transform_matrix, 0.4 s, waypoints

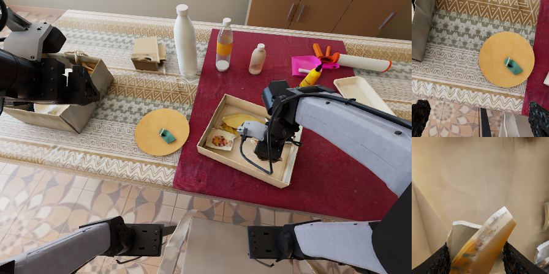R 258 -189 54, -2 -2 -100, 91 -42 -1, 51. L 275 275 296, 45 -1 -90, 0 -100 1, 94. Camera 47 -3 556, 46 1 -89, 2 -100 0
right matrix: 0.416 0.909 -0.016 0.258 0.909 -0.416 -0.015 -0.189 -0.020 -0.008 -1.000 0.054; gripper: 0.051
left matrix: 0.895 -0.001 0.446 0.275 0.005 -1.000 -0.012 0.275 0.446 0.013 -0.895 0.296; gripper: 0.094

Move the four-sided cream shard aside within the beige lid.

right matrix: 0.358 0.932 -0.056 0.282 0.933 -0.360 -0.015 -0.100 -0.034 -0.047 -0.998 0.061; gripper: 0.045
left matrix: 0.895 -0.001 0.447 0.275 0.005 -1.000 -0.012 0.275 0.447 0.013 -0.895 0.296
